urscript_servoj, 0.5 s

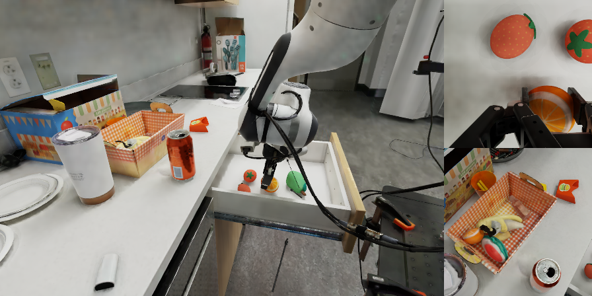R joints 29 38 -32 -128 72 163 100, 532 -106 73, 20 -4 -98, 27 -96 9, 46. Camera 301 501 547, 49 -73 -47, -84 -54 -3
servoj([0.5024, 0.6657, -0.5517, -2.2413, 1.2496, 2.8508, 1.7458])
rq_move(122)

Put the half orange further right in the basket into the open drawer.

servoj([0.4580, 0.6963, -0.5242, -2.1914, 1.2765, 2.8801, 1.6972])
rq_move(239)
